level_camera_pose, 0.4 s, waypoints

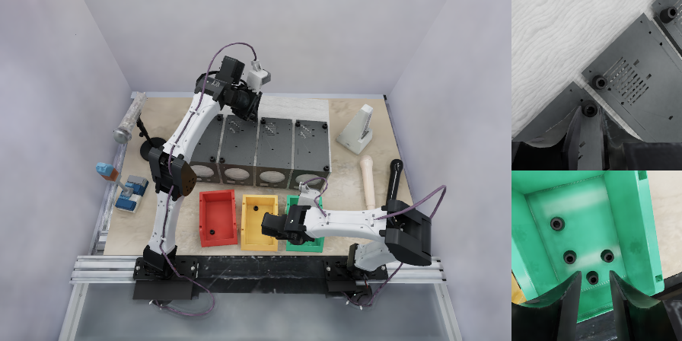R 168 902 265, 31 80 52, 94 -18 -28, 31. L -1 750 610, 59 73 35, 66 -18 -73, 16. Camera 970, 1 88 47, 100 -1 0
R542725316531580552594482472031 L500688402559573535566482427016

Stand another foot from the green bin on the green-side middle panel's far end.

R546730317538575554592474471031 L500689404562569536563483424011
